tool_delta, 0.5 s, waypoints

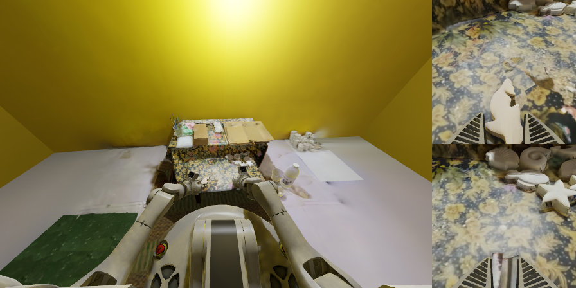R 141 736 510, -7 76 65, 99 0 11, 28. L -95 737 481, 35 70 62, 87 0 -49, 45. Base. Camera 756, 0 63 78, 100 1 0

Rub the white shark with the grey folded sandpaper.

R507499492502500497495 L499501500501500500496 B500500500
